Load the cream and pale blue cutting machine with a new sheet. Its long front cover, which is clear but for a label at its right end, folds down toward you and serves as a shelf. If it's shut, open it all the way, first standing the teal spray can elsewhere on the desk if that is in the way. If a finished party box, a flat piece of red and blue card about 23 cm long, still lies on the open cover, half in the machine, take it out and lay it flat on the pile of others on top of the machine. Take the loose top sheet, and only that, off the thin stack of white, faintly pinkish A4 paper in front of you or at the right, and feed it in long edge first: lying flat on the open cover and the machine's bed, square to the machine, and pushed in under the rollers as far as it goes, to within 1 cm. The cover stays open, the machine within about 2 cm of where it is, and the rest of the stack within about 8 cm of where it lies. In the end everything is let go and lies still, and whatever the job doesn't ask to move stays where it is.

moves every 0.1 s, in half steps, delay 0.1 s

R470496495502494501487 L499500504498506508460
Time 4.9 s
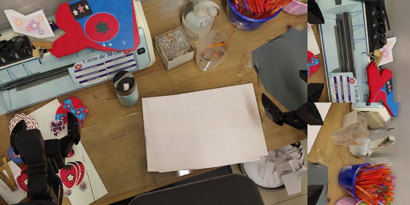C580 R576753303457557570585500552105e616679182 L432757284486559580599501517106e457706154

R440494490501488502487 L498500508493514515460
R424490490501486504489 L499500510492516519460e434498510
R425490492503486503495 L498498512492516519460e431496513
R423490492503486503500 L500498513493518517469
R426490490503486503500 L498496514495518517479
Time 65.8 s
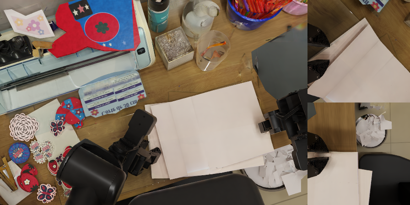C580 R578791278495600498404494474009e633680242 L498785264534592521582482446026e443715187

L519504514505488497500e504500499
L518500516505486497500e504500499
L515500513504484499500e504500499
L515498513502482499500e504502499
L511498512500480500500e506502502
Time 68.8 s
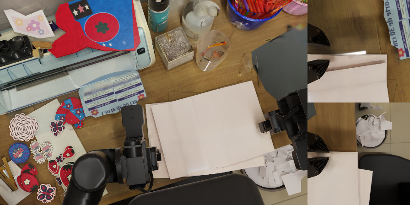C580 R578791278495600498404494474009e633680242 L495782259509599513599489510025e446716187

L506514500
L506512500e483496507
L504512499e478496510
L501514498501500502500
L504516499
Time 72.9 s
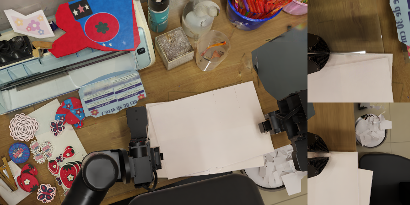C580 R578791277494600499403494476009e634679241 L496791260509599514599490510000e441714191

R511498476501510498492 L470436503510500503500
R507500483 L481458501506500500500
R508500486498504499492 L474464505512500502500
R507500490500506500492 L458456508517500505500
R507500485500506500492 L449450510521500506500
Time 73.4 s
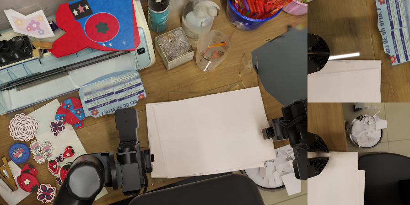C580 R580791273495600499402495483009e636676238 L489779261507597522599491510000e435712186

R507500483500506500492 L451448510521498506500
R507500485500506500492 L450448508521498506500
R507502485499506502492 L453450509521500506500e452468471
R507502485499506502492 L449450510521500506500e450464471
R508502486500506500492 L449450510521500506500
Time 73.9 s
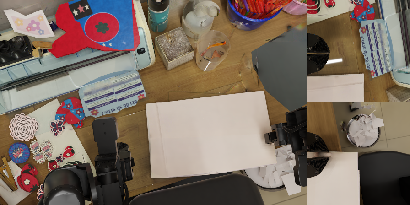C580 R582792269494600500401494488009e637674236 L476766263501592540599495509000e423705178

R506502487500506500492 L448452507519498506500
R506504487 L448454507519500506500
R506504487500506500492 L443454508519500506500
R506502487500506500492 L444456506519500506500
R503500490 L442460506520498504500
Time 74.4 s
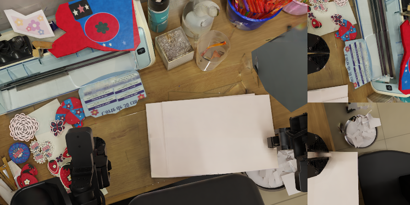C580 R584793266495600500400495493009e638672233 L462754266496583556600499509000e412692169

L441464503518500503500
L441466503515500505500
L439468503516500503500
L436468504516500503500
L435474499513500504500
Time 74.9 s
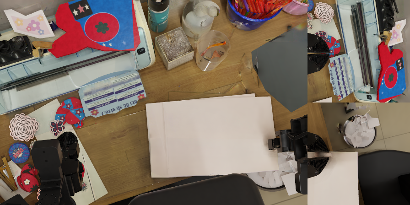C580 R584793265495600500400495494009e639672233 L447744269494572569600499510000e400672163

L437474500516500503500
L435478499514500502500
L438482498512500502500
L449488495507496504500
L461490499508496502500
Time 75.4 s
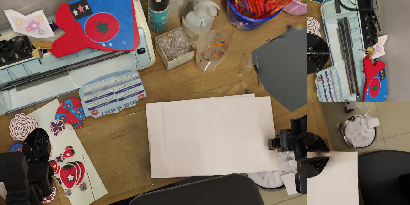C580 R584792265494600500400494494009e639672233 L433738270493562578600499509000e397656157

L466486502508500500500
L462488501506498502500
L468490501506498502500
L477494501
L480496498504498501500
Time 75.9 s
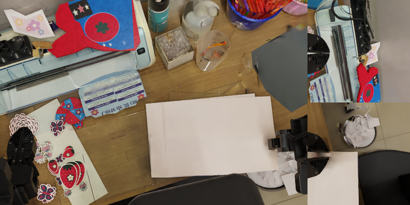C580 R584792265494600500400494494009e639672233 L426734271493557582600500509000e402656150

L482494499
L484496499502498501500
L483496501504498501500
L484496499
L488500498
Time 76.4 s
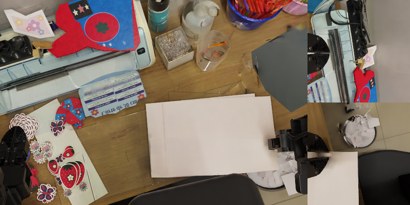C580 R584792265494600500400494494009e639672233 L422733271492554584600500509000e404655147

L492500500
L496502499
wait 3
R500500500500500500530
R500500500500500500530
R500500500500500500526
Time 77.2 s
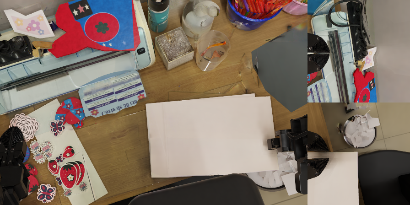C580 R584792265494600500400494494020e639672233 L421733271492554584600500510000e404655147

R500500500500500500510
hold
hold
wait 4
R498480508499498504500
R496458513497498510500
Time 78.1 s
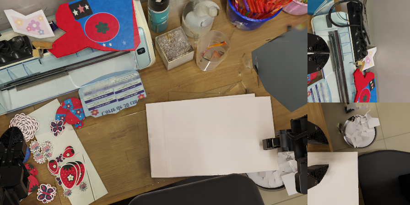C580 R584792265494600500400494494037e639671233 L421733271492554584600500510000e404655147

R499464523496494520500
R503482526495490530500
R512492529495490532500
R514494529495490530500
R512496529495490530500
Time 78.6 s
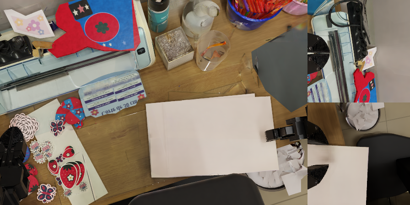C580 R582785271470595495406469488037e641662240 L421733271492554584600500510000e404655147

R511496533495490532500
R510496530495492532500
R510494530495492532500
R509494519494496534500
R509496513494498534500
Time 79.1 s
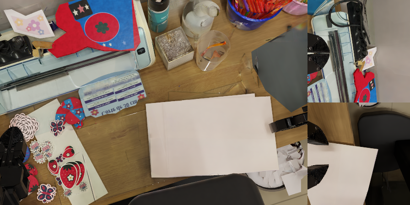C580 R583783277443581486421441482037e640664245 L421733271492554584600500510000e404655147

R517500486494506534500
R520500468494512534500
R530504442493516531500
R529506429493518529500
R533506424491520529500
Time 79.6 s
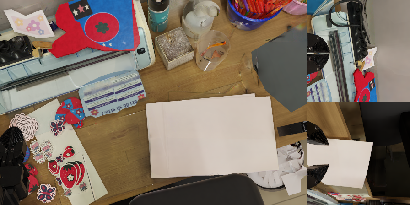C580 R586781272419558489444418489037e638671241 L421733271492554584600500510000e404655147

R532506428492518527500
R522508454495512515500
R513516462497510511500
R510516467498508514500
R509522463497508511500
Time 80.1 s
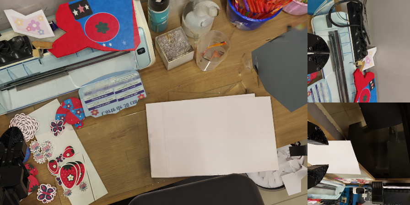C580 R591782258409540496460409498037e636677233 L421733271492554584600500510000e404655147

R505516483498506508500
R501518490
R497520495
R495518496
R497514497
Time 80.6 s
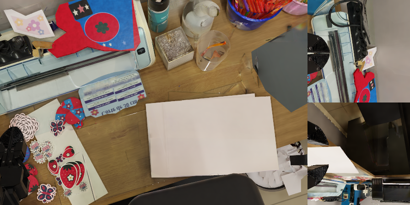C580 R592786254407536498464407500037e632684231 L421733271492554584600500510000e404655147

R497514497
R497514495
R497514497
R499512498
R498508499
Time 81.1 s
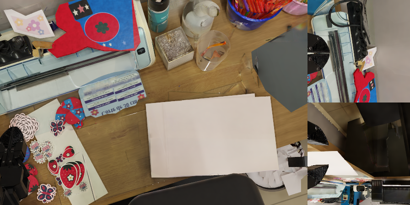C580 R592789253407536499464407500037e630687231 L421733271492554584600500510000e404655147

hold
hold
hold
R481508501
R466514500
R465512500
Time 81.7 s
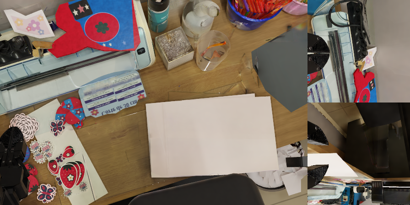C580 R590791253407537499463407500037e629688231 L421733271492554584600500510000e404655147

R473510500
R477510501
R477508501
R483504501
R485504500
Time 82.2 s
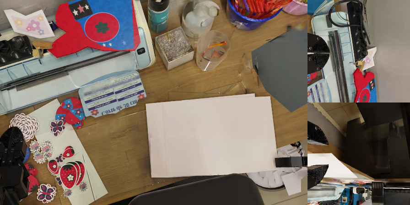C580 R584793253407536499464407500037e627690230 L421733271492554584600500510000e404655147

R485504500
R484504499
R485504502
R487504500
R491502502
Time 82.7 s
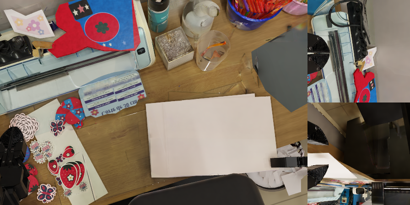C580 R581794253407536499464407500037e627691230 L421733271492554584600500510000e404655147

R496500501
hold
hold
R498500499500502500463
R498500499500502500463
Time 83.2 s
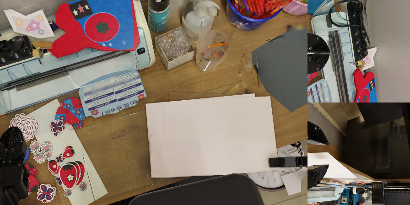C580 R580794253407536499464407500033e626691230 L421733271492554584600500510000e404655147

R501500498500500500472
R502502501500500500492
R502502501500500500492
R502502501501500498492
hold
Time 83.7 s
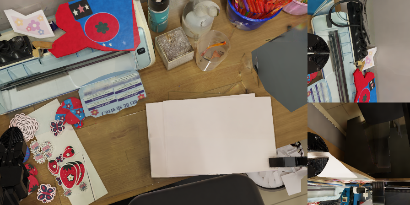C580 R580794253407536499464407500009e626691230 L421733271492554584600500510000e404655147

hold
hold
hold
R501466498500498508492
R501432498499496516492
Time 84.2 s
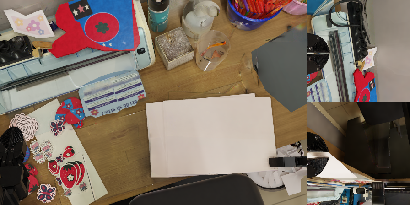C580 R580793253406535499465406500009e627690230 L421733271492554584600500510000e404655147

R495408503500494521492
R491402503500494521492
R481392507498492520492
R474388511497492518492
R468384516499492516492
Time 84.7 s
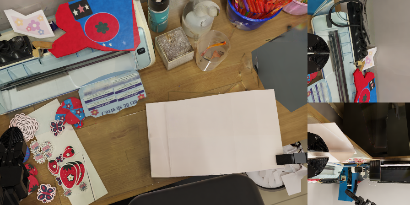C580 R578771255402520495480402499009e635678232 L421733271492554584600500510000e404655147

R467384511499492516492
R457390510497490516492
R447396509498490514492
R438424504499492510492
R432452496498492506492
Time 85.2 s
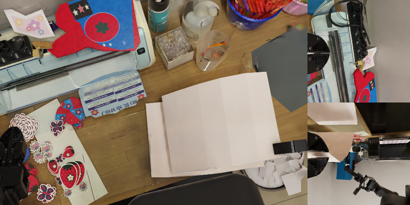C580 R568745259401509489492400499009e642660241 L421733271492554584600500510000e404655147

R430462496498494506492
R456472499499496504492e498488522
R452484498499496502492e497502510
R437494496499494498492
R421488499
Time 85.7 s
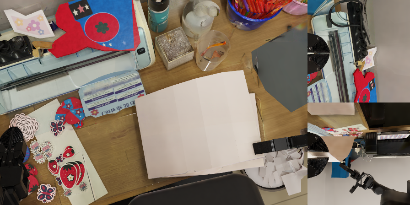C580 R554740259402509484491400499009e641658245 L421733271492554584600500510000e404655147

R447486503
R446488500501498502492
R434494499501496498492
R421488499500496500492
R448488501
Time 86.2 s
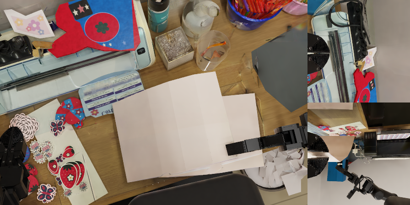C580 R539740259402512482488401499009e640665241 L421733271492554584600500510000e404655147

R446488500501496502492
R434494499
R418486501501496502492
R446488500
R446486500501496502492
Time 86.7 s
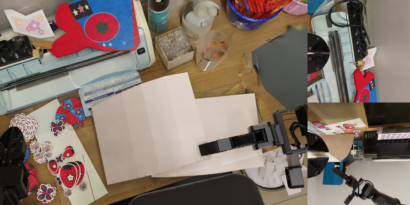C580 R524740259403513479487401498009e636676240 L421733271492554584600500510000e404655147

R436494498501496498492
R421488497500496500492
R446488498
R446488498499496502492
R436496498500494500492
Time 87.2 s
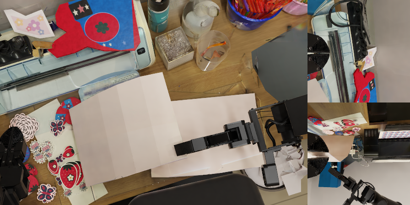C580 R510740258404516477484401497009e630686240 L421733271492554584600500510000e404655147

R423494500500496500492
R449494502
R459512504498498499492
R458540508495496494492
R455542510495496494492
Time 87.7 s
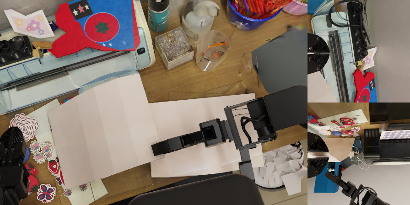C580 R497743259405519474481402498009e621695242 L421733271492554584600500510000e404655147

R471550514493498494492
R485560516494500492492
R491560516494500492492
R491556516493500494492
R490562520493500496492
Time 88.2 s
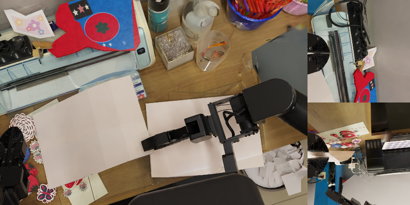C580 R492758262407525472473404502009e610702246 L421733271492554584600500510000e404655147

R490550518
R489542522498500499492
R491538522
R492534521
R492518512498500499492
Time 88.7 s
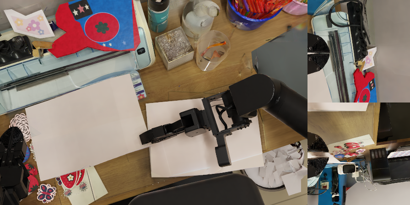C580 R491771268408526472471404505009e601706251 L421733271492554584600500510000e404655147

R493512510
R493512510
R493514510
R493510508
R493508508
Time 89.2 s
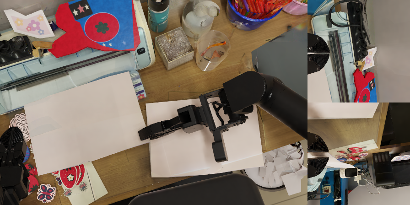C580 R490776270408527472470405505009e597707254 L421733271492554584600500510000e404655147

R494508507
R494506507
R496506507
R496504507
R494500505
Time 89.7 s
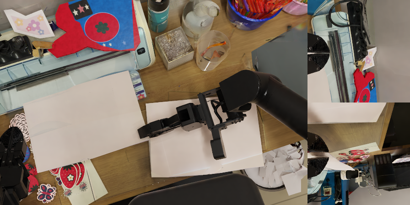C580 R489779272408527472470405506009e594707256 L421733271492554584600500510000e404655147

R495496503
R496494501
R498494499
R498494499
R498496499
hold
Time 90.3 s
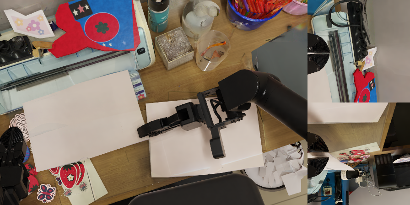C580 R489779272408527472471405505009e593707256 L421733271492554584600500510000e404655147

hold
hold
R496500505
R495500511
R494502513
R497502511502498501492
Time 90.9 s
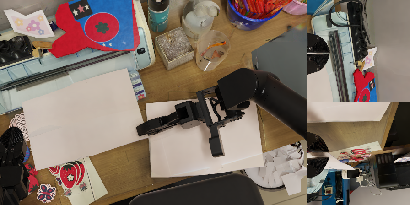C580 R488779274408526472471404505009e592707257 L421733271492554584600500510000e404655147

R497502511
R495502511
R495502511
R495502511502500501492
R497504511
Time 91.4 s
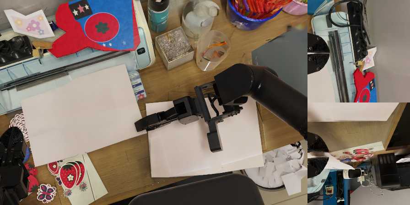C580 R487779277408526472472404504009e590707260 L421733271492554584600500510000e404655147

R495504511
R494504513
R495502511
R497502511
R497502511502498501492
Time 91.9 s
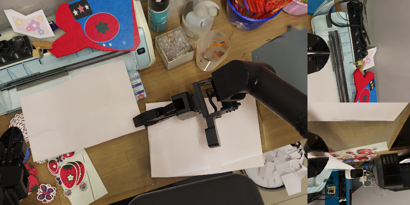C580 R486779280408526472472404503009e587707262 L421733271492554584600500510000e404655147

R497502511
R495502511
R494504513
R495502511
R497502511
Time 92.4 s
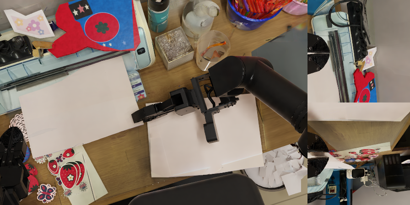C580 R485780283408526472473404502009e584706264 L421733271492554584600500510000e404655147

R497502511
R497502511502500499492
R497502511
R497504511
R495502511
